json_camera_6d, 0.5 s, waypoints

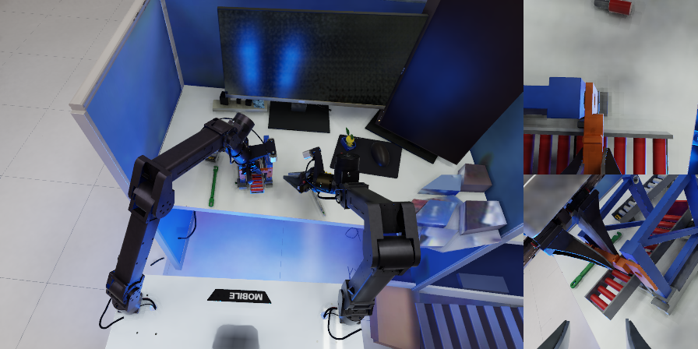R 87 8 959, -85 -15 50, 52 -22 83, 32. L -8 -14 1022, 49 44 75, 10 83 -55, 10. Camera 946, 3 -56 -83
{"right": {"position": [0.087, 0.008, 0.959], "rotation": [0.017, -0.963, -0.269, 0.519, -0.221, 0.825], "gripper": 0.032}, "left": {"position": [-0.008, -0.014, 1.022], "rotation": [0.869, -0.341, -0.360, 0.096, 0.828, -0.552], "gripper": 0.010}}

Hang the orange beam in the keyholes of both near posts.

{"right": {"position": [0.113, 0.025, 0.999], "rotation": [0.006, -0.995, -0.100, 0.844, -0.048, 0.534], "gripper": 0.033}, "left": {"position": [-0.015, -0.019, 1.014], "rotation": [0.869, -0.339, -0.360, 0.096, 0.830, -0.549], "gripper": 0.024}}
